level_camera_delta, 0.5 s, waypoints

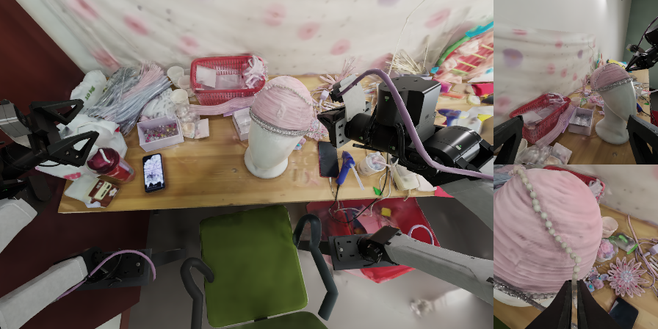R 201 411 285, -43 61 67, 84 -1 54, 4. L -334 362 236, 82 -12 56, 57 -2 -82, 90. Camera 714, 2 93 35, 100 -3 0

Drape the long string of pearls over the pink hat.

R500500500500500500526 L500500500500500500500
